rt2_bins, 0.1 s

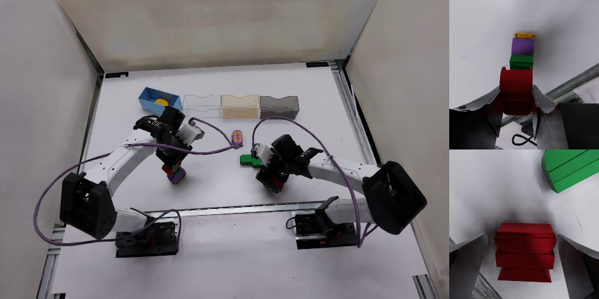R 177 -150 24, 22 44 -87, 87 -50 -3, 85. L 215 205 121, 19 -11 -98, -71 -70 -6, 32. Camera -191 27 936, 48 -1 -88, -5 -100 -2

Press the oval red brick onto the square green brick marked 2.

0 125 123 137 128 128 128 0 128 128 128 128 128 128 207
